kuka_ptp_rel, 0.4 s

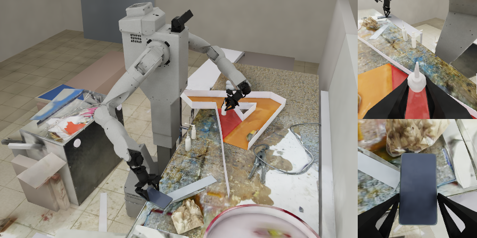R joints 39 -32 -52 93 -11 -50 44, 238 -776 83, 48 -12 -87, -23 -97 0, 82. L joints 42 49 -69 -95 30 -10 78, 412 76 135, -53 -70 -48, -79 61 0, 33. Torso joints -49. Base. Head 0 54. Camera 745 -1789 1322, -28 78 -56, 94 34 0

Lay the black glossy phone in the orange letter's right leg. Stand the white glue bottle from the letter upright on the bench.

R: PTP_REL {A1 6.09, A2 -2.38, A3 -0.16, A4 3.17, A5 -1.11, A6 13.33, A7 9.78}
R: GRIP(40.8)
L: PTP_REL {A1 -7.33, A2 6.63, A3 1.75, A4 -14.88, A5 -0.08, A6 11.30, A7 -23.24}
L: GRIP(0.0)
